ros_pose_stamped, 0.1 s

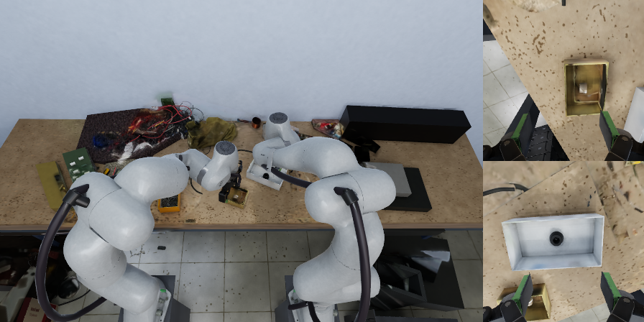R 542 -186 141, 2 -3 -100, -43 -90 2, 87. L 405 11 132, 0 0 -100, 94 -35 0, 88. Camera -153 -31 1262, 54 -1 -84, 0 -100 1
right_pose: {position: {x: 0.5417, y: -0.1861, z: 0.1408}, orientation: {x: 0.975, y: -0.220, z: 0.013, w: 0.012}}
right_gripper: {position: 0.0874}
left_pose: {position: {x: 0.4050, y: 0.0111, z: 0.1319}, orientation: {x: 0.821, y: 0.571, z: -0.001, w: 0.000}}
left_gripper: {position: 0.0876}

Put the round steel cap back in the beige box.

right_pose: {position: {x: 0.5228, y: -0.1857, z: 0.1495}, orientation: {x: 0.977, y: -0.211, z: -0.002, w: -0.001}}
right_gripper: {position: 0.0876}
left_pose: {position: {x: 0.4071, y: 0.0096, z: 0.1311}, orientation: {x: 0.821, y: 0.571, z: -0.001, w: 0.001}}
